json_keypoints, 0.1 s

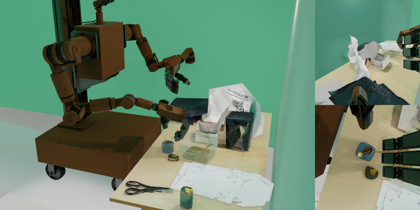R 454 -69 123, -38 3 -92, -75 58 33, 54, tips -132 -48 136, -154 -111 132, -130 -138 127, -108 -165 117. L 411 432 268, 93 2 -36, 15 -93 32, 121, tips -131 38 143, -217 178 106, -192 209 104, -162 233 93. Camera 982 -1742 915, -32 88 -34, 94 34 0
{"right": {"points": [499.9, -73.0, 233.9, 481.6, -90.8, 111.0, 426.2, -48.0, 135.3], "thumb": [-132.4, -47.8, 135.7], "index": [-153.9, -111.3, 132.0], "middle": [-129.7, -138.1, 127.5], "ring": [-107.6, -165.2, 117.4]}, "left": {"points": [299.5, 429.4, 310.9, 421.8, 366.1, 290.7, 401.1, 497.9, 244.9], "thumb": [-131.4, 37.7, 143.1], "index": [-216.8, 178.1, 106.4], "middle": [-192.2, 209.3, 103.9], "ring": [-161.9, 233.3, 92.8]}}

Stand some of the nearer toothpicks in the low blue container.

{"right": {"points": [497.8, -72.6, 232.4, 479.5, -90.2, 109.4, 424.7, -47.1, 133.6], "thumb": [-132.3, -47.6, 135.9], "index": [-153.2, -110.6, 131.5], "middle": [-129.1, -137.4, 126.9], "ring": [-108.0, -165.6, 117.4]}, "left": {"thumb": [-131.6, 37.6, 143.2], "index": [-216.0, 177.6, 107.1], "middle": [-191.5, 208.9, 104.6], "ring": [-161.3, 232.8, 93.4]}}
